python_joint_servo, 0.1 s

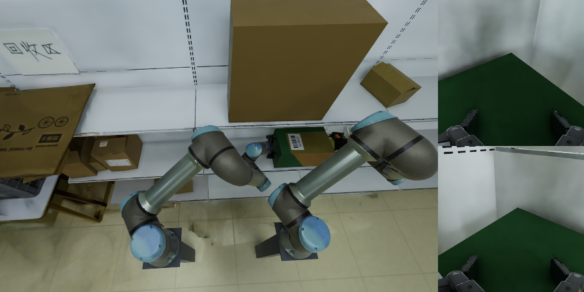R joints 27 -45 99 -128 -45 -169, 551 -665 713, 53 50 -68, -79 0 -62, 88. L joints 30 -29 89 -201 -86 46, 554 -340 711, 46 -63 -63, 81 0 59, 88. Camera -87 43 1757, 53 -2 -85, -5 -100 -1
right.servo_j([0.477, -0.784, 1.720, -2.225, -0.789, -2.955])
right.gripper.move(0.088)
left.servo_j([0.524, -0.500, 1.548, -3.507, -1.498, 0.802])
left.gripper.move(0.088)

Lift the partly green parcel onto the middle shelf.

right.servo_j([0.484, -0.767, 1.704, -2.224, -0.786, -2.949])
left.servo_j([0.526, -0.484, 1.523, -3.503, -1.504, 0.805])
